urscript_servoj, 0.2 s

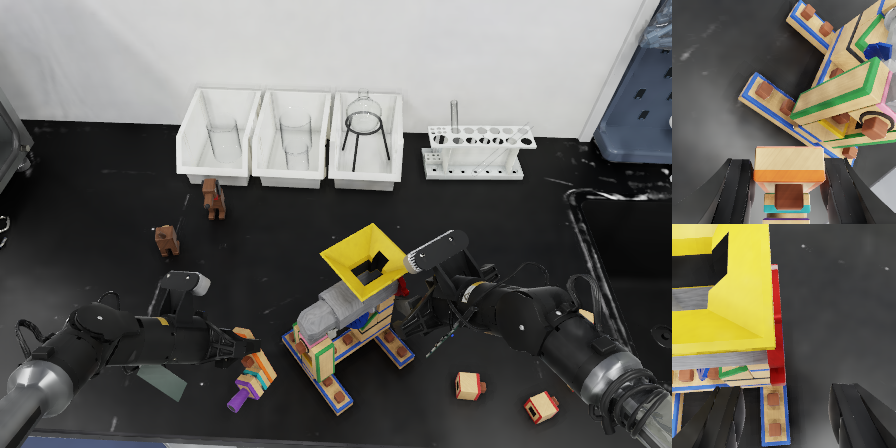R joints 26 93 -67 19 29 -23, 373 -75 179, 55 41 -72, 61 -79 2, 39. L joints 3 87 -46 -57 48 54, 314 179 122, 37 -61 -70, -36 -79 50, 31. Camera -1 24 766, 65 3 -76, 5 -100 0
servoj([0.4493, 1.6189, -1.1659, 0.3303, 0.5115, -0.4079]) # right
rq_move(154) # right
servoj([0.0487, 1.5229, -0.8107, -0.9950, 0.8420, 0.9403]) # left
rq_move(174) # left

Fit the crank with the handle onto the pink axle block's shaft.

servoj([0.4494, 1.6189, -1.1654, 0.3312, 0.5111, -0.4086]) # right
rq_move(153) # right
servoj([-0.0156, 1.4958, -0.7684, -1.0416, 0.7607, 1.1532]) # left
rq_move(254) # left
